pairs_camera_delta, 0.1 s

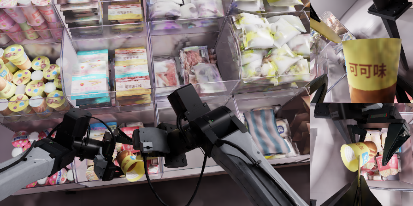R -10 135 569, -63 44 64, -14 -88 46, 1. L -75 161 646, 91 28 30, -34 93 16, 94. Camera 945, 1 -44 -90

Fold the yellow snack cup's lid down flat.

R: position x=+2 y=-6 z=-2 rotation rx=+2.3 ry=+0.1 rz=-0.1 grip=-1 | L: position x=-1 y=+1 z=+2 rotation rx=-1.4 ry=-0.3 rz=+0.1 grip=+1
